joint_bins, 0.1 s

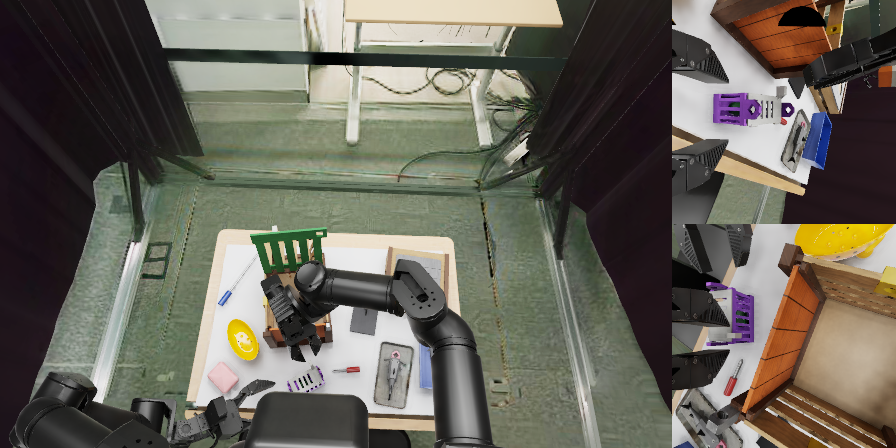R joints -81 -5 107 -76 -171 45 -74, 289 42 136, -24 -15 -96, 50 -87 1, 27. L joints -56 66 -141 -102 30 -40 24, 183 121 61, 43 -77 -47, -87 -49 1, 66. Camera 65 -44 1292, 47 2 -88, 4 -100 0

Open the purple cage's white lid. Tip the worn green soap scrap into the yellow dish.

129 129 128 130 129 129 129 65 128 128 128 128 128 128 128 157
